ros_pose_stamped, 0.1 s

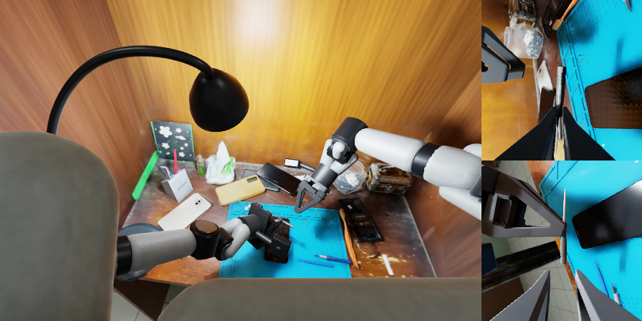R 419 -103 149, -49 56 -67, 53 -42 -74, 22. L 403 -46 116, 44 -75 -49, -50 24 -83, 6. Base. Camera 64 60 705, 70 0 -72, 0 -100 0
right_pose: {position: {x: 0.4191, y: -0.1027, z: 0.1493}, orientation: {x: -0.834, y: -0.374, z: 0.119, w: 0.389}}
right_gripper: {position: 0.0219}
left_pose: {position: {x: 0.4026, y: -0.0458, z: 0.1159}, orientation: {x: -0.352, y: 0.787, z: -0.504, w: 0.057}}
left_gripper: {position: 0.0058}
base: {forward: 0.0000, left: 0.0000, turn_left: 0.000}

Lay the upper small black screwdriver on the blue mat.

right_pose: {position: {x: 0.4128, y: -0.0981, z: 0.1385}, orientation: {x: -0.835, y: -0.376, z: 0.117, w: 0.385}}
right_gripper: {position: 0.0233}
left_pose: {position: {x: 0.4026, y: -0.0458, z: 0.1158}, orientation: {x: -0.352, y: 0.787, z: -0.504, w: 0.056}}
left_gripper: {position: 0.0018}
